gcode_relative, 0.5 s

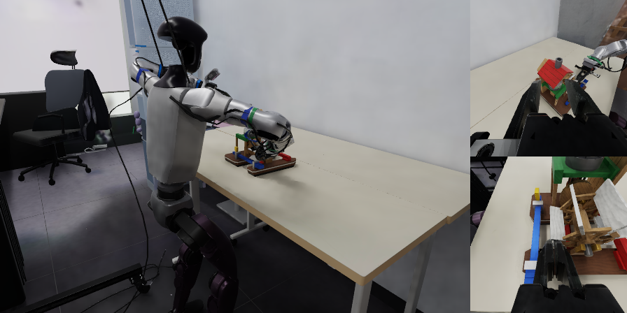R 271 -59 58, 7 81 -59, 100 -8 0, 0. L 279 142 248, 63 -70 -35, -74 -67 0, 36. Camera -405 -848 424, 55 76 -33, 81 -59 0

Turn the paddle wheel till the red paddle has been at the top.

T1 G91 G1 X0.9 Y0.1 Z8.1 A3.2 B-0.5 C-0.4 S0.0
T2 G91 G1 X0.0 Y0.0 Z0.0 A0.0 B0.0 C0.0 S37.2
